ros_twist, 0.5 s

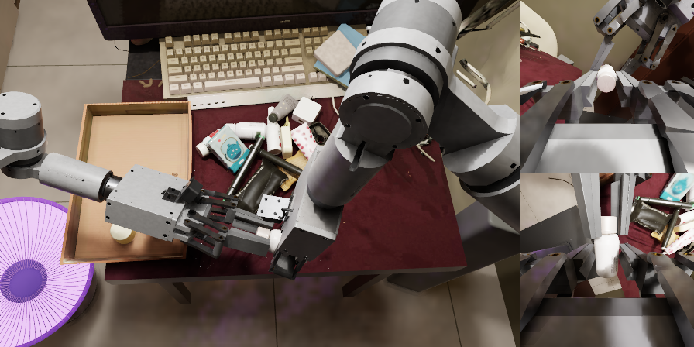R 338 -2 171, 0 10 -100, 94 -33 -3, 36. L 351 32 171, -32 -94 -9, -79 21 57, 27. Camera 193 61 756, 40 -5 -92, -5 -100 4

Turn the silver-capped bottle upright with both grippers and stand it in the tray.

right_twist: {linear: {x: 0.003, y: -0.004, z: -0.001}, angular: {x: 0.00, y: 0.00, z: 0.00}}
right_gripper: {position: 0.029}
left_twist: {linear: {x: 0.003, y: 0.000, z: -0.002}, angular: {x: 0.01, y: 0.00, z: 0.01}}
left_gripper: {position: 0.017}
